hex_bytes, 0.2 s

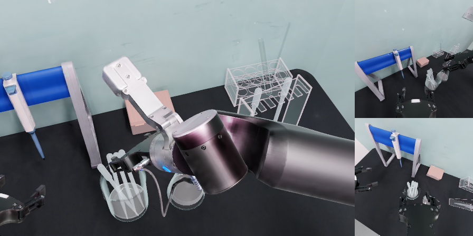R -75 562 364, -45 74 50, 75 0 66, 66. L -265 575 296, 22 51 83, 97 0 -26, 68. Camera 799, 0 79 61, 100 0 0

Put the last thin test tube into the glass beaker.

80B8037E87EC802801000800800800800800800001
